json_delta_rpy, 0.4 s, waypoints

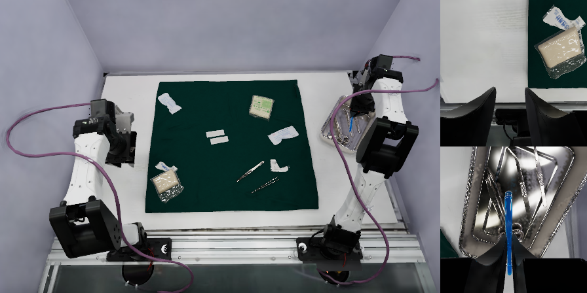R 461 -454 109, 36 -11 -93, -29 -96 1, 6. L 242 346 152, 28 0 -96, 0 -100 0, 38. Camera -161 42 963, 49 0 -87, -1 -100 0

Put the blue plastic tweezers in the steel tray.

{"right": {"position": {"x": 35.3, "y": -46.1, "z": -44.6}, "rotation": {"roll": 1.2, "pitch": 3.4, "yaw": 16.8}, "grip": 0.00}, "left": {"position": {"x": -0.2, "y": -0.1, "z": 0.0}, "rotation": {"roll": 0.0, "pitch": 0.1, "yaw": 0.0}}}
